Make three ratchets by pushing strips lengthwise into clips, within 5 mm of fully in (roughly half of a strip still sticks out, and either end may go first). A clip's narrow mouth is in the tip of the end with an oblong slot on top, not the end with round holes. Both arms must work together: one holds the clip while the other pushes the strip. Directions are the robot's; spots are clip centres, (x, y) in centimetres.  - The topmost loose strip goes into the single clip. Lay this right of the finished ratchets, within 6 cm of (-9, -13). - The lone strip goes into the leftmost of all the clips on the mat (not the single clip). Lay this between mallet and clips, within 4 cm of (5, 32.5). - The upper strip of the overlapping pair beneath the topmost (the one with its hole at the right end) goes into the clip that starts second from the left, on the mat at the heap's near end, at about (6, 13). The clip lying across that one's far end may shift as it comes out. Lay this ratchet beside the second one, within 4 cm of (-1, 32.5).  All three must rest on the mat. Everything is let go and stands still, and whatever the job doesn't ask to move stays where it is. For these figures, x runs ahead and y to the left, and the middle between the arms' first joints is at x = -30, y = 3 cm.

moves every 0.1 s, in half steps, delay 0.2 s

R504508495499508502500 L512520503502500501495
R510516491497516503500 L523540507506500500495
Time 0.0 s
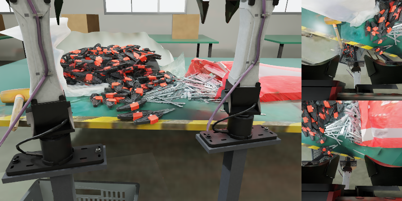C521 R555503451491588546598499522087 L420504420488588545597501523087

R514524488496526505494 L537558511510500502488
R517518485500532506494 L542552518519498506490
R522512483503536508500 L539544525527496509494
R525506482504538506500 L534544532528492510490
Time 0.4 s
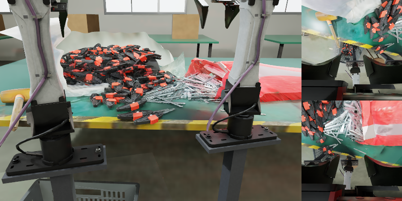C521 R556509450491591541599502517084 L425515419492591541598499520077

R527508483505540504500 L533546535529492508490
R525512482503540503500 L532548537529490508494
R521506487504530502500 L518524534526490506500
R522504488504532502492 L518522534527490507490
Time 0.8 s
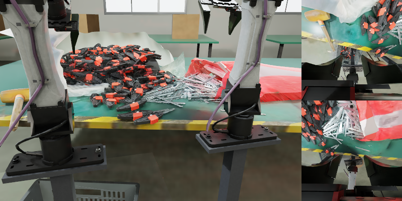C521 R558513447494592539600506501082 L433527420491588546598500519064

R522506488504534502492 L521528537527490507490
R527514483501538503495 L534548532527494507494
R521506485504530502500 L523526529524492506500
R523506486504530502500 L521522533526492505490
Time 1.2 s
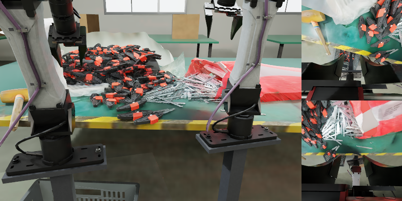C521 R560516446497593538599508489075 L437535422489585551598501520055

R523508486504532502500 L523524538529490503490
R525514482501538503500 L534544534528492505494
R521506485502530501500 L523526529524492504500
R521508485502532501493 L522522535527490503491
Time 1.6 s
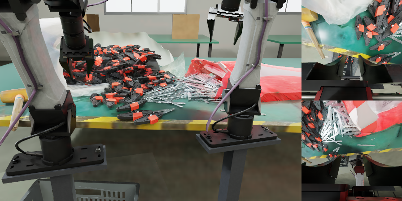C521 R563521444500594535596510473074 L444547424488583555598501520046

R524510484502534501493 L523524544529490503491
R526516480499538502495 L530540541527492503495
R529520477498542504495 L520550552523492503500
R529524477498546504495 L505552565521490502500
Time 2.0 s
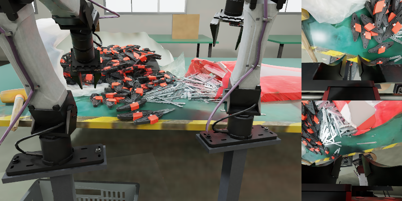C521 R565524442502595532591512460068 L449556426486579559598502520038

R526518480499540502500 L499534565519492501500
R526518480499542502500 L494524565520494500500
R528522479498546504500 L491518568520494500500
R533532473496554505492 L491510553517496501500
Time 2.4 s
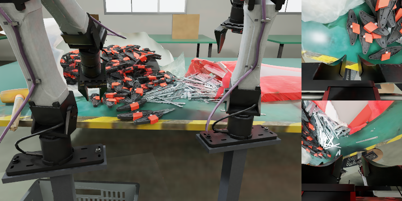C521 R568529439504596527582513445064 L450566430485578560598503521038

R534534471494556504492 L490502535513496501500
R533534473494556504492 L493488523513496501500
R533534473494556504500 L492488518510496502500
R533534473494556504494 L492490514508496501500
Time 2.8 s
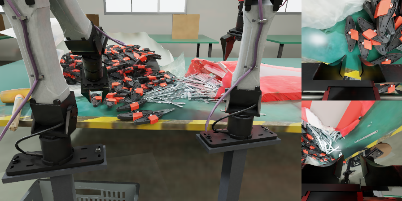C521 R572537435505598521565513425056 L451570436485576564597501522038

R533536473494556504495 L491492511506496500500
R533536473494556504493 L490494509506498502500
R533536473492556503500 L491496505
R531536472491556505494 L495498502
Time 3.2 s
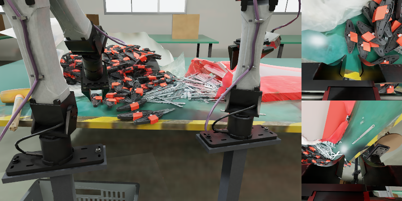C521 R577544431505599514542511410049 L451569438485574566597500523038

R531538474490556504500
R529542471489556506493
R529546471486556507495
R529550471485556509493
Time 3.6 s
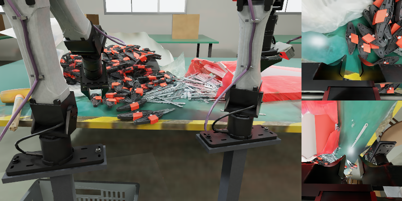C521 R582550428504599510516509402042 L450568438484573567597500524038

R529550471485554509500
R523552475489544506500
R515550480490534504500
R510544487492524503500
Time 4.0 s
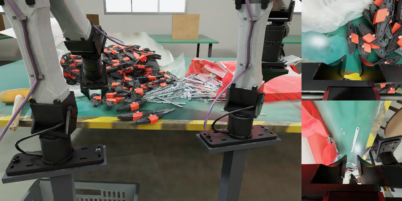C521 R586558424501600503489503401035 L450569438484573567597501523038

R508530490493518501500
R508526492496512500500
R504522491496508500500
R500522489494506500500
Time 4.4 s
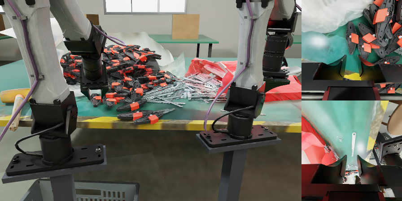C521 R588565423499600501479501402035 L450569438484573567597501523038

R498522488493506501500
R498520488493506501500
R498522488493504501500
R499518487493504501500
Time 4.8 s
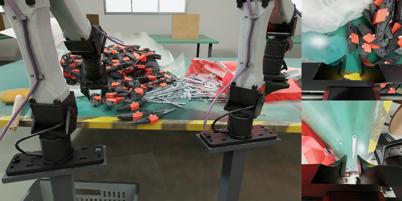C521 R588568423500600502478502403035 L450569438484573567597501523038

R498512488493504501500
R497508486493504501500
R497504486493504501500
R495504485493504501500
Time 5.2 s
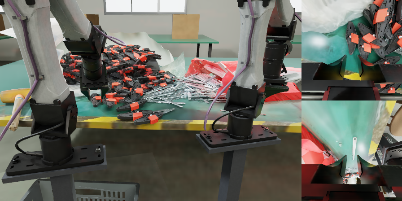C521 R588570423500600502477502403035 L450569438484573567597501523038

R495502485493504501500
R495504485493504501500
R495502485493504501500
R497502486493502501500
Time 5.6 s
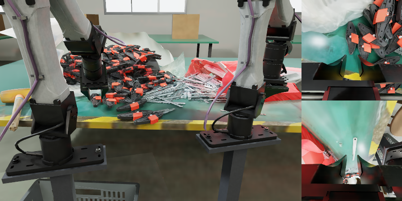C521 R588570423500600502477502403035 L450569438484573567597501523038

R496500488495502502500
R496500490
R493500491
R492500492
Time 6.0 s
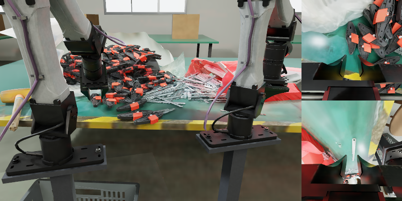C521 R589571423501600501476501403035 L450569438484573567597501523038

R494500493
R495500496
hold
hold
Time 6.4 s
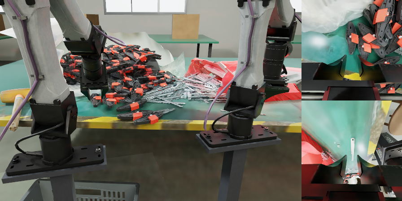C521 R588571422500600500475500403035 L450569438484573567597501523038

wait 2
R502512501 L496512509502498501500
R503522499 L493520517506496500500
R504522500 L492522518508496501500
R511522509503502497500 L493524523508496501500
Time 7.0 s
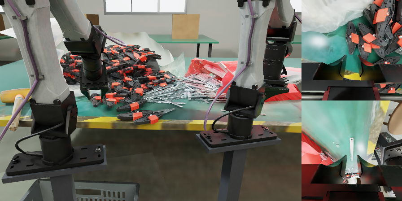C521 R587571421498600498475498403035 L449569438483573567597501523038

R519518517508500492500 L493518527508496501500
R520520519509500493500 L494516530508496501500
R520518519509500493500 L495514526506496500500
R520516519510500491500 L496512524
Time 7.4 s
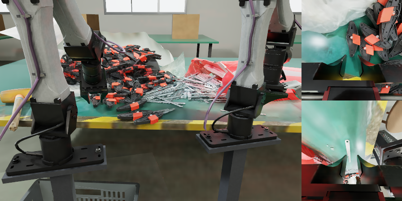C521 R586575419495600495475494403035 L448573440482571568597501525038

R517516520510500491500 L495514522
R517516520510500491500 L494514524
R519512521509500493500 L497512523
R519510521509500493500 L499506519
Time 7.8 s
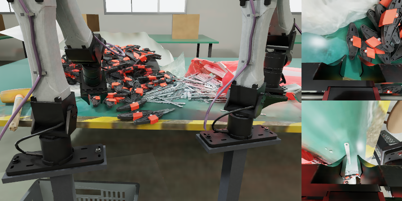C521 R586577419496600495474494404035 L448575441481571568597500526038

R519510521509498493500 L501502518
R519510521508498492500 L501500518
R519510521508498492500 L502500516
R519510521508498492500 L501502513
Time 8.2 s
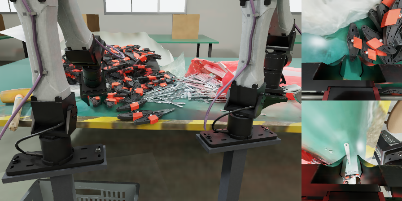C521 R586577419495600495474494404035 L447576442481571568596500527038

R519510521508498492500 L501500513
R519510521508498492500 L501500509
R519510521508498492500 L500500506
R519510521508498492500
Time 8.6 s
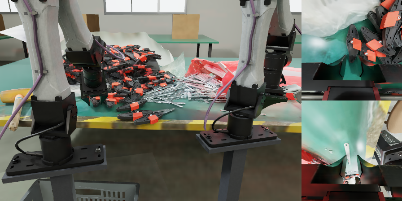C521 R586577419495600495474494404035 L447576444481570569596500527038

R519510521508498492500
R519510521508498492500
R519510521508498492500
R519510521508498492500
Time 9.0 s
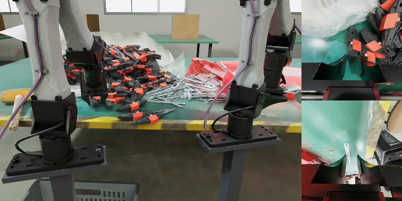C521 R586577419495600495474494404035 L447576444481569569596500527038

R519498521508498492500
R519488521508498492500
R519488521508498492500
R519488521508498492500
R519492521508498492500
R519494521508498492500
R517498520508498492500
R516502520508498492500
R517504520508498492500
R517506520508498492500
R516506518508500492500
R515506517508498492500
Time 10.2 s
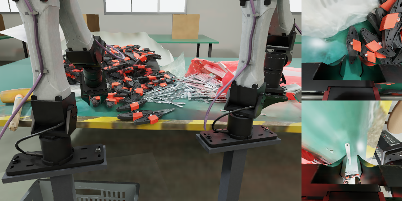C521 R587577419496600496474495404035 L447576444481569569596500527038

R513504516507498494500
R512504514507498494500
R512504514507498494500
R512504514507498494500
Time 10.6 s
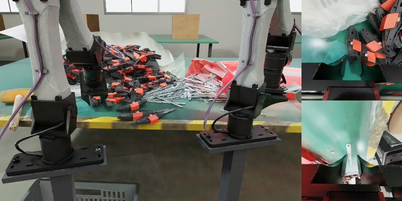C521 R587577420497600497474496404035 L447576444481569569596500527038

R509504510504498495500
R504504506
hold
hold
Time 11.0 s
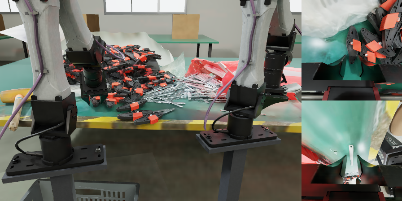C521 R588578421499600499474499404035 L447576444481569569596500527038

hold
hold
hold
hold
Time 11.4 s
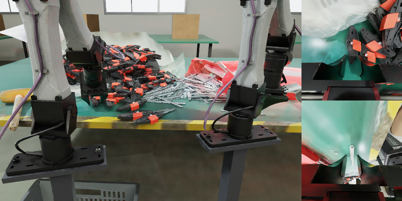C521 R589578421499600499474499404035 L447576444481569569596500527038

R499500497499500502465 L501500498500502500462
R499500497499500502465 L501500498500502500462
R499500497500500500482 L501500498499500502470
R498500499500500500489 L501500498500500500470
R498500499500500500489 L501500498500500500470
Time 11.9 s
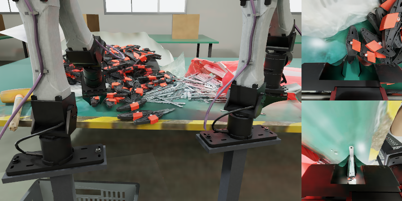C521 R589578421499600499474499403012 L447576444481570569596500526030

R498500499500500500489
R498476499 L491496481
R498452499 L481492464
R490432502499498502490 L478472449
R485414509502496501490 L482454445
R459424520502488501490 L496448459503506499490
R427444524501480503490 L502456464500508500490
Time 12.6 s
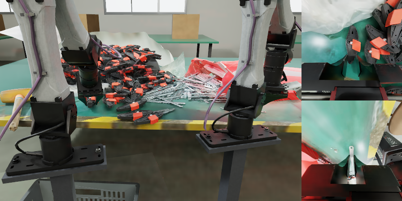C521 R588575421499600498474498403012 L444574440479570569596501528030

R419460522498480506490 L505476467496508500490
R418466524500484506490 L511484470494514500490
R419466527500486504490 L516482478498522499490
R414464533502484505490 L520476483501526498490
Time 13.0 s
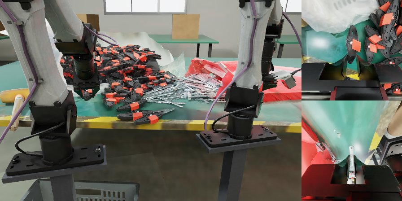C521 R581569425499600498486498401012 L443566436480569570597501526030

R434464529505490504490 L517480490503522499490
R435464531506492507490 L521484491503526499490
R428464533505490509490 L523488492503530499490
R410464538505482509490 L525486491503534497490
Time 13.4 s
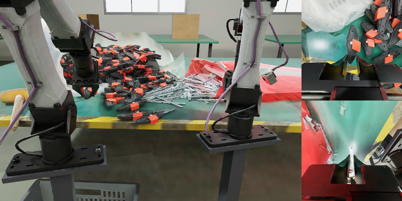C521 R568568429499600496500496400012 L445564433488570570599502515030

R428468533502488510490 L522488494505528498490
R427472530500490511490 L525490493505528498490
R421474528497490512490 L528494490503532499490
R405472534499482513490 L529494488503534499490
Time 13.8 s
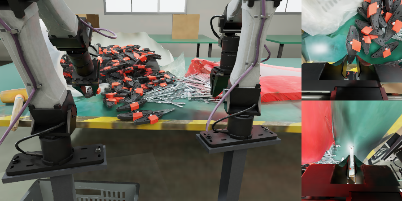C521 R559566433500600498512499401012 L447563432496570571600502504030

R422472526499488513490 L524496490503528497490
R424472527497488512490 L524494490503530497490
R419472527497488512490 L526494489505532498490
R403470531497482512490 L529492488505536498490
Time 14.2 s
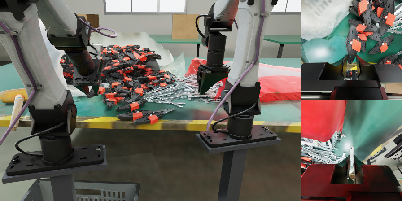C521 R547565438498600498523498403012 L450562431506571570599502489030

R422472521497488512490 L526492489505530498490
R422472519497488512490 L526494489503532497490
R420472521495486511490 L529494488503534497490
R402472526495480513490 L531490487503538497490
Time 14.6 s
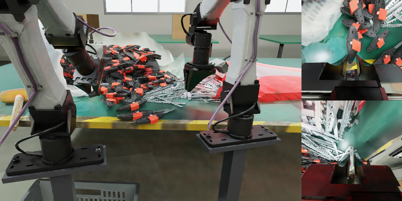C521 R536564443497600498534499406012 L453562429515571569597503476030

R423474518495486513490 L527488492506530496490
R432478508494490510490 L531484493506536496490
R435482501490490509490 L537480494508542497490
R431490493488492508490 L542476492508552497490
